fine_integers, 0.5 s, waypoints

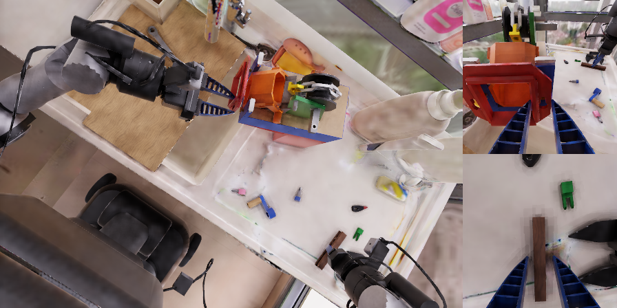R 297 -539 24, 22 -4 -97, -14 -99 1, 35. L 424 -49 185, 37 -90 -24, -92 -38 3, 27. Camera 249 -71 743, 15 -8 -98, 56 -81 15
29710,-53928,2372,30858,-2150,3472,3529,42355,-4906,18525,17083,-11086,13107,2700

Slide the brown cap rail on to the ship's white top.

29742,-53902,2225,30869,-2153,3492,0,42276,-4990,18528,17083,-11085,13118,0
